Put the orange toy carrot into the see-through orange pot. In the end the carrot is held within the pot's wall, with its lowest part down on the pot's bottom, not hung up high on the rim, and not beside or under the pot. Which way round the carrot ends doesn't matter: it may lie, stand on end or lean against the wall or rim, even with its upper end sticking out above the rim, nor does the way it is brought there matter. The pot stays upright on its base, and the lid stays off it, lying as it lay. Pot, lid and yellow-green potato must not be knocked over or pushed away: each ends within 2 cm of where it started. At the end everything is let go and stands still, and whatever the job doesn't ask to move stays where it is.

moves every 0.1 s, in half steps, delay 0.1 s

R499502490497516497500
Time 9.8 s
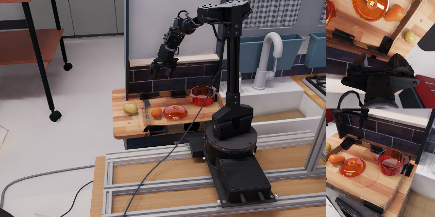C533 R498609470467594507424478438053

R494504477492530494500
R495508474492532494500
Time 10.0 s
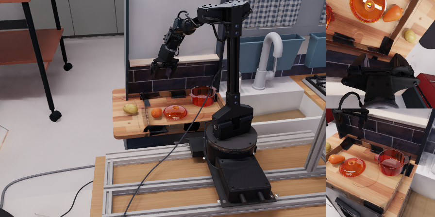C533 R498610469468595507419476446053

R491502475496532495500
R492502477495532493500
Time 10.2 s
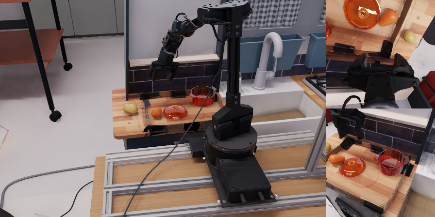C533 R498612466471595507412477458053

R491504475494532494500
R491504475494532496500
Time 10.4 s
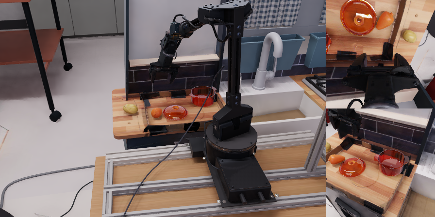C533 R498612464475596508407478471053

R493504475494532496500
R494504477494532494500
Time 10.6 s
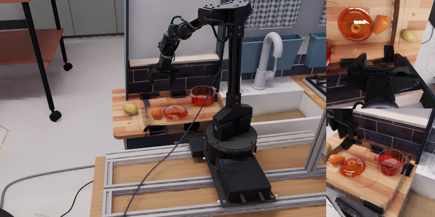C533 R497613462478597508403479485053

R492504477495532493500
R493506475494532494500
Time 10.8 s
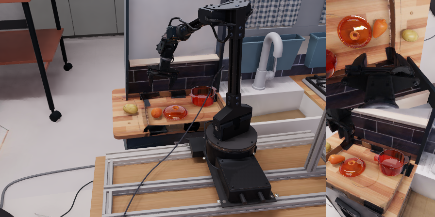C533 R497614460481598507402481498053

R493506475494530496500
R496510476494532494500
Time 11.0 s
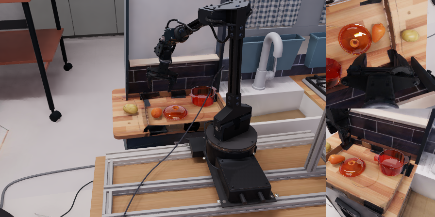C533 R497615458484599507402483512053

R496514476494532494500
R496514476494532494500
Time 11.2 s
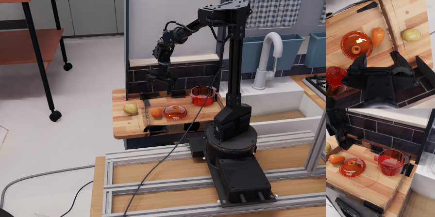C533 R497616456487599505404486525053

R495516479494532494500
R495516479494532494500
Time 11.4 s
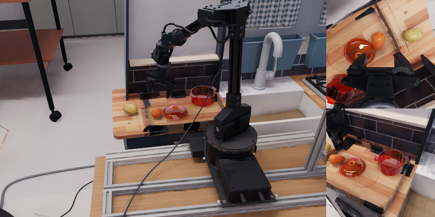C533 R497618454489599504408489538053

R495514480494530494500
R497510484496516495500
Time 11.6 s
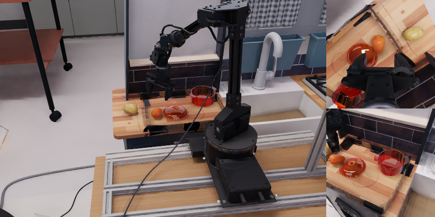C533 R496618452491600504414491549053

R498512488496514495500
R498514488494520496500
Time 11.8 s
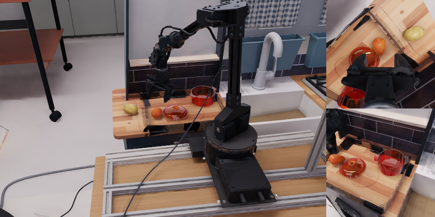C533 R496619452492600503417492555053

R498516488494520494500
R495516491494524494500
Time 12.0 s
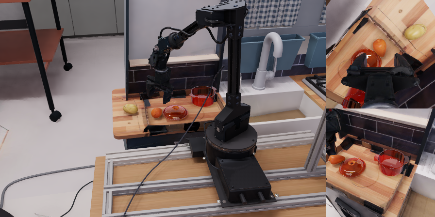C533 R496620451493600502422494562053

R492516494492526494500
R490512497494520494500
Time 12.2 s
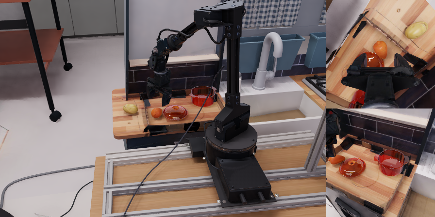C533 R496622450495600500428497569053

R495506498497508497500
R495500498
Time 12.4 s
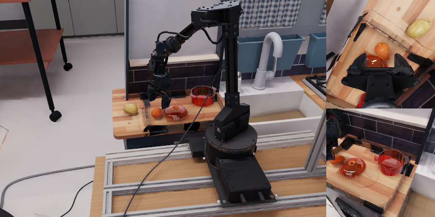C533 R496624450497600497433500574053

R495498498
R496498499
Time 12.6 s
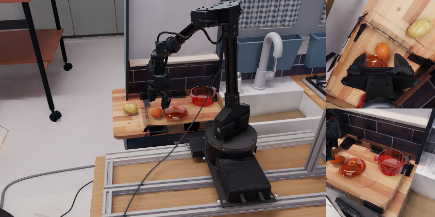C533 R496624450497600497433500574053

R496498499
R495498498
R497500497
hold
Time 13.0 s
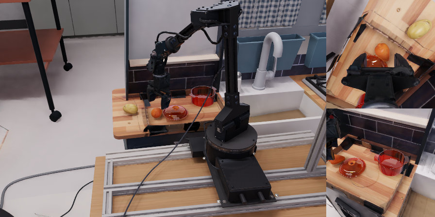C533 R496624449497600497432500574053

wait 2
R501518497
R501532496
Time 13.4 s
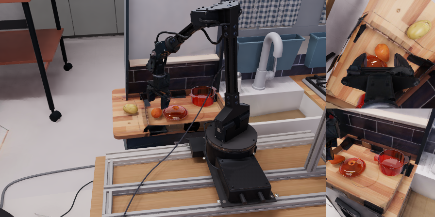C533 R495624449497600497432501574053

R502534495
R499528498
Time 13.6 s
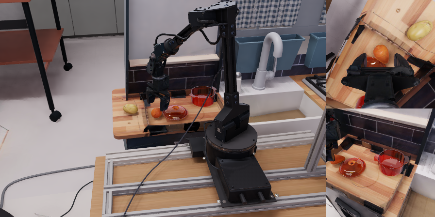C533 R495627450497600497432500573053

R502526495
R502522495
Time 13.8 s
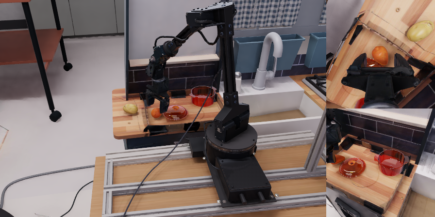C533 R495629450497600498432500573053

R501518497
R501520497
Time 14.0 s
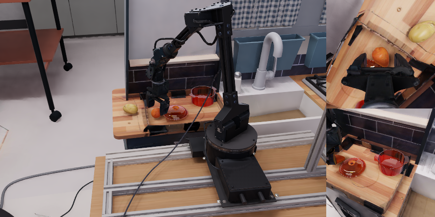C533 R495630450497600498432500573053

R503520497
R502520495
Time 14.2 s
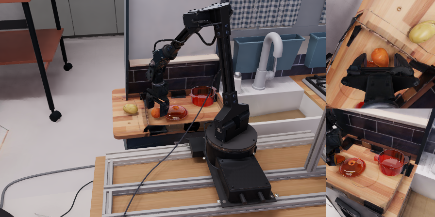C533 R495632450497600498432500573053

R502514495
R503508497500500500460
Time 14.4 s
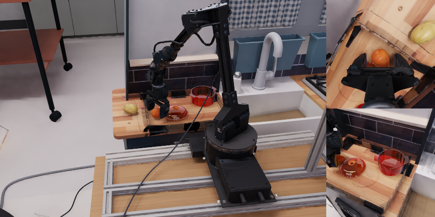C533 R495633450497600498432500573053

R501504497500500500460
R501506497500500500462
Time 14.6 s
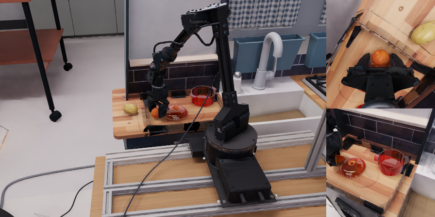C533 R495634450498600498432500573036

R501504497500500500468
R501504497500500500469
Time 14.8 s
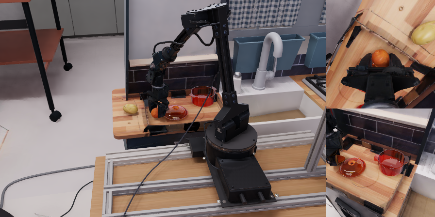C533 R495634450498600498432500573033

R501504497500500500469
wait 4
R502466506
R501428515
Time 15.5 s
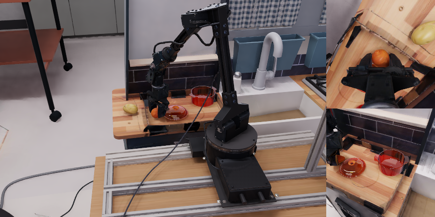C533 R495634450498600497432500573032

R522414526
R544412540505500502490
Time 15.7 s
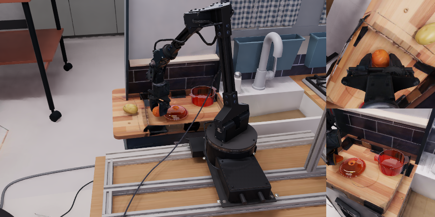C533 R496629448500600494432505573032

R561446547505504502490
R563478548505504502490
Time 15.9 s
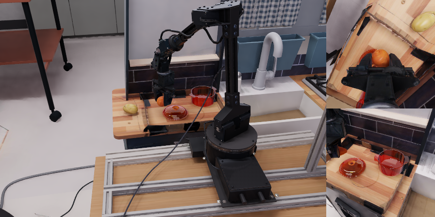C533 R501623452499600494432503573032

R561492540
R561492540
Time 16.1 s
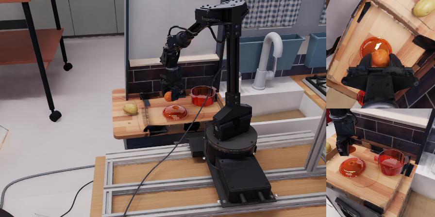C533 R507622456498600495432502573032

R564492543
R561492542
